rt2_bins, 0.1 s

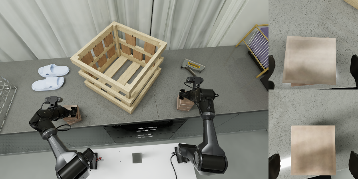R 274 -335 155, 46 -10 -88, -21 -98 0, 90. L 253 385 129, 55 -6 -83, -7 -100 2, 100. Camera -88 1 882, 51 -2 -86, -7 -100 -2

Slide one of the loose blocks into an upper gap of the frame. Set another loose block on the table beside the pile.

0 130 127 124 129 131 128 26 130 128 125 128 129 128 0
